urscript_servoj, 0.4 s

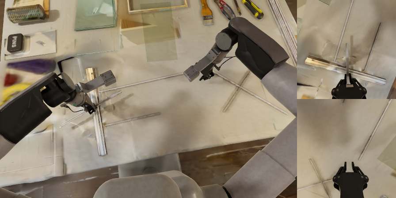R joints 120 51 -132 -80 29 -8 78, 447 -299 47, -6 12 -99, 90 44 0, 21. L joints -118 53 118 -110 -60 67 -43, 385 185 48, 4 -8 -100, -93 -38 -1, 10. Camera 154 -23 796, 29 -4 -96, -16 -99 -1
servoj([2.0984, 0.8854, -2.3077, -1.3900, 0.5138, -0.1471, 1.3617]) # right
rq_move(180) # right
servoj([-2.0591, 0.9165, 2.0622, -1.9253, -1.0519, 1.1748, -0.7569]) # left
rq_move(220) # left

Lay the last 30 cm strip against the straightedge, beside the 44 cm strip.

servoj([2.1332, 0.9755, -2.3460, -1.3539, 0.4114, -0.3180, 1.3891]) # right
servoj([-2.0598, 0.7544, 2.0598, -1.9023, -1.2171, 1.1453, -0.6409]) # left
rq_move(255) # left
